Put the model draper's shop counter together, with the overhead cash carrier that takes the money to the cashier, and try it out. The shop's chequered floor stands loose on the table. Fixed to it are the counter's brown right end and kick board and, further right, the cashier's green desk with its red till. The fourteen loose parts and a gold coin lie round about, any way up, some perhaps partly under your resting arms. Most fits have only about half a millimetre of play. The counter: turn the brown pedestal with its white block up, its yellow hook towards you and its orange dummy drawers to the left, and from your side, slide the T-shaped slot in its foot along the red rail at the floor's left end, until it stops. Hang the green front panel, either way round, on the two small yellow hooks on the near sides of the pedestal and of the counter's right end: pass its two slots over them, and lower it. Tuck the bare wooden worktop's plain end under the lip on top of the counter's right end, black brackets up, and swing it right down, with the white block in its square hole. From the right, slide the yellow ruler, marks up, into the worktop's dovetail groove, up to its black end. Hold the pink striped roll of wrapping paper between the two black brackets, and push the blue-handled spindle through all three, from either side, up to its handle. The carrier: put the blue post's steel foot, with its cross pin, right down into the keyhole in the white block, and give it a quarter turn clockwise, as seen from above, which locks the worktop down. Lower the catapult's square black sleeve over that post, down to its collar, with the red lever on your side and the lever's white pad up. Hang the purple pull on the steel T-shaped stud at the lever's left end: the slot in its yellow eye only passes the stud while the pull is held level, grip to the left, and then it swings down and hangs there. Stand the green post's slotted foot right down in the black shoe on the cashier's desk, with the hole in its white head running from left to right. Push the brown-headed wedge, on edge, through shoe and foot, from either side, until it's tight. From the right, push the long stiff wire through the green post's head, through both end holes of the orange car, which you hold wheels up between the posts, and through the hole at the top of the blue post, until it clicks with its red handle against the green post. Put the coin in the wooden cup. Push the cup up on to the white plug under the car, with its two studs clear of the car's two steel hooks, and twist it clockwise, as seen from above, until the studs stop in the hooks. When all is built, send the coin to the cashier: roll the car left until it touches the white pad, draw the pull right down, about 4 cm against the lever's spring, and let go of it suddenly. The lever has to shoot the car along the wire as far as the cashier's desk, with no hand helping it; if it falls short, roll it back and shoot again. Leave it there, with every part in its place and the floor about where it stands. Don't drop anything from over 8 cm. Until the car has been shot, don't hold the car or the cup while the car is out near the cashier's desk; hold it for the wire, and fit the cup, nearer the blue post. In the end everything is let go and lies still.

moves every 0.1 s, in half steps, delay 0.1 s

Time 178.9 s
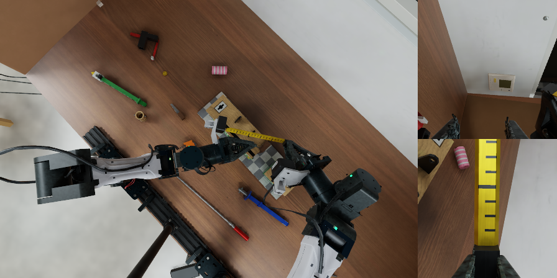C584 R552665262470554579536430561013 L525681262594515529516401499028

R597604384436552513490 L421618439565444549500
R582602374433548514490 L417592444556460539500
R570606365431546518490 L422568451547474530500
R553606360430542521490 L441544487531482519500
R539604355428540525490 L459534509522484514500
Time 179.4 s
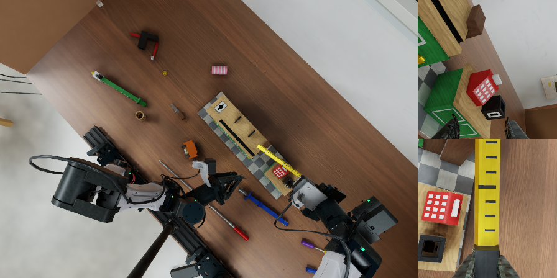C584 R566681239483580557561463570013 L517693243587520546534409475028

R515598388437532528490 L471530525514486512500
R502592421448526529490 L476532519511492513500
R473570479468512521490 L479532514509494512500
R454550518482500513490 L480532512508496511500
R460526524492496507490 L485524508507498508500
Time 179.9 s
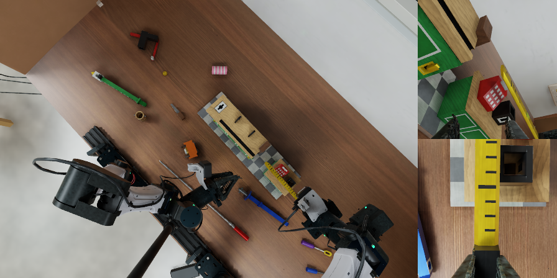C584 R568697223478593530576497565013 L514695245583519552538412472028

R471516516496496507490 L491512504
R487514500496500507490 L496506503
R491516495497500505490
R491514495497500505490
R491514495497498505490
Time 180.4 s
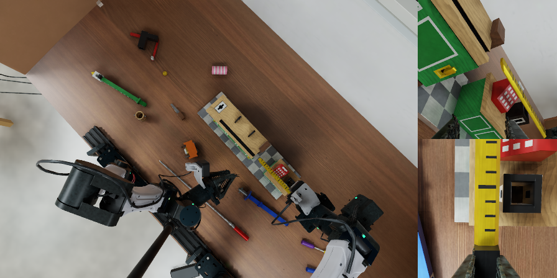C584 R564698226478593528575498566013 L512697245582520553541414470028

R492510498
R494508499
R494504499
R496502500
hold
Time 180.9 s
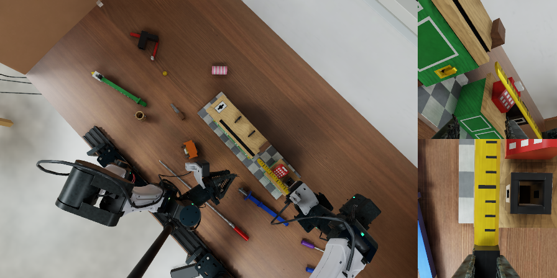C584 R564699225476593527575500566013 L512697246582520553541414470028

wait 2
R499494506
R499488511
R499488518502498496490
R503486524505500496490
R503488520505500496490
R502492513501502498490
